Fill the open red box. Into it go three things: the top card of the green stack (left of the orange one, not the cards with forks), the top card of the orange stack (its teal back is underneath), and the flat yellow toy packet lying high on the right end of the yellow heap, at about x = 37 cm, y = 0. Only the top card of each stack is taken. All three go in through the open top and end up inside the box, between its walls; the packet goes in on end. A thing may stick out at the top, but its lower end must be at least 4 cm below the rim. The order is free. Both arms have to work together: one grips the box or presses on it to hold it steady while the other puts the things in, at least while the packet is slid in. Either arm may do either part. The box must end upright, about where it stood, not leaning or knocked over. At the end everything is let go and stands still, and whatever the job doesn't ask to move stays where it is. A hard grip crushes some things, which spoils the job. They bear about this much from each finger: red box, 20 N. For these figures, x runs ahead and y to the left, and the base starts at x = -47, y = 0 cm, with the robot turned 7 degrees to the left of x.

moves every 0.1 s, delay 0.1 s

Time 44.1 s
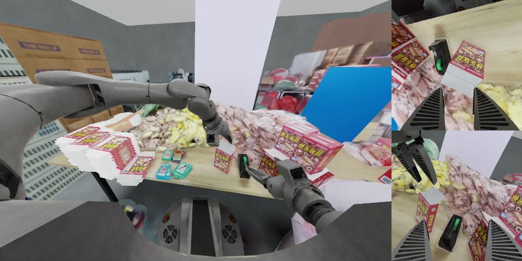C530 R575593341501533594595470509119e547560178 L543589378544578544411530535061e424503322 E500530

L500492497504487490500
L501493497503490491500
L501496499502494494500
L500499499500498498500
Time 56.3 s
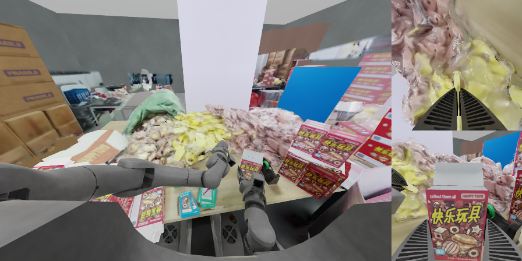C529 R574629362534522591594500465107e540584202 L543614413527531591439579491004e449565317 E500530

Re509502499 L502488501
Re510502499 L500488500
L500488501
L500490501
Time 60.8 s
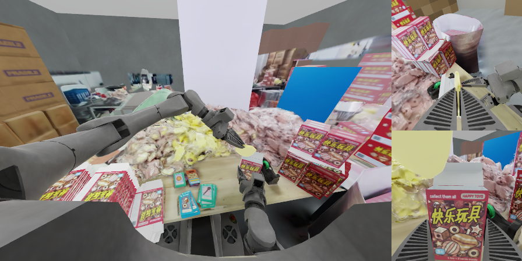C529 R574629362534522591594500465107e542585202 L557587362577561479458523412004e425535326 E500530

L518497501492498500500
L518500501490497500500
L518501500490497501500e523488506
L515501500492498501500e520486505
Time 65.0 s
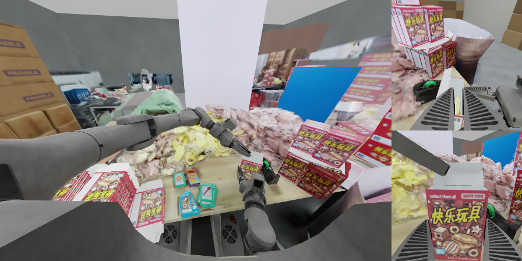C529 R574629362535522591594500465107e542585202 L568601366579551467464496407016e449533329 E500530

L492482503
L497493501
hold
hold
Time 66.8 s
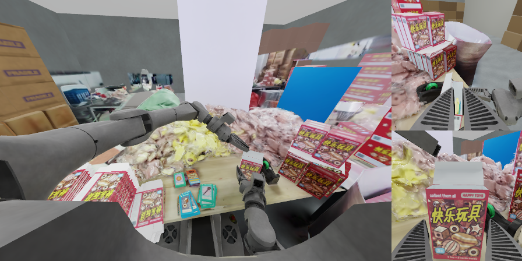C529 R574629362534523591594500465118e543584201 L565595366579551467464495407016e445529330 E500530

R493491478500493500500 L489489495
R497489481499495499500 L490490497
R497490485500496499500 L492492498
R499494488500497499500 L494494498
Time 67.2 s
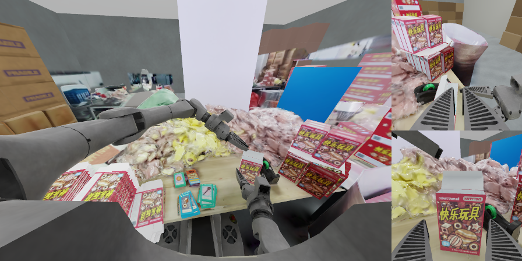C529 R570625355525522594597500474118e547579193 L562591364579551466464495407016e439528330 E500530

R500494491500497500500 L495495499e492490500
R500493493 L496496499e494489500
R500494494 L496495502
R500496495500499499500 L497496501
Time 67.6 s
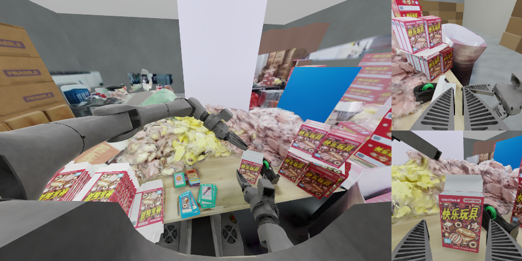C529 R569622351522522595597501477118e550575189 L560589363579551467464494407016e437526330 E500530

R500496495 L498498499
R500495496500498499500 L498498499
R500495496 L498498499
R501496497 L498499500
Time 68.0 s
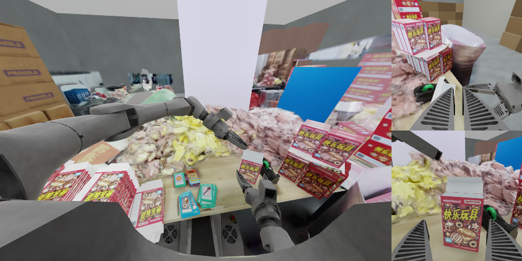C529 R568621350520522595598500479118e550573187 L560588362579551467464495407016e435525330 E500530

R501498498 Le499493500
Le500493500
L500498503
L500498502
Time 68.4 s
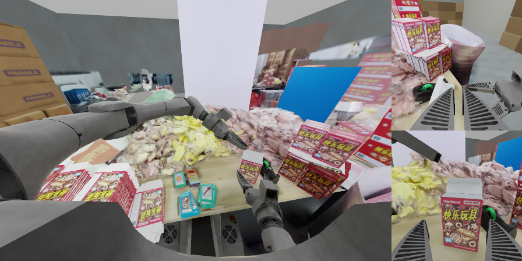C529 R568620349520522595598500479118e551573186 L559588362579551466464495407016e435523330 E500530

hold
hold
hold
hold
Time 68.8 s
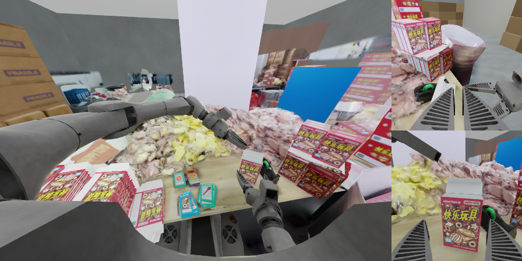C529 R568620349520522595598500479118e551573186 L559587363579551467464495407016e435523330 E500530

hold
hold
hold
hold
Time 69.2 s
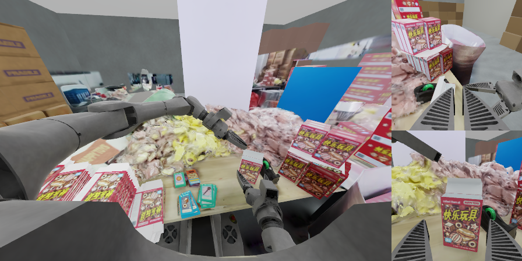C529 R568620349520522595598500479118e551573186 L559588362579551467464495407016e435523330 E500530

hold
hold
hold
hold
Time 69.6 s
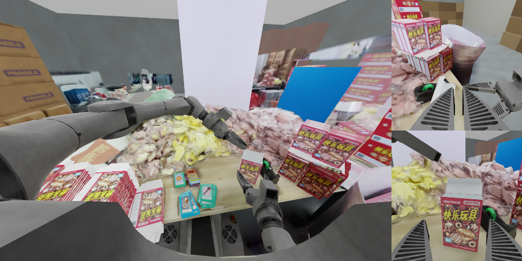C529 R568620349520522595598500479118e551573186 L559588362579551467464495407016e435523330 E500530

hold
hold
hold
hold
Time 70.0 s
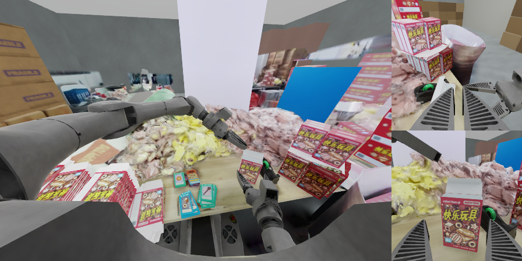C529 R568620349520522595598500479118e551573186 L559588362579551467464495407016e435523330 E500530

done
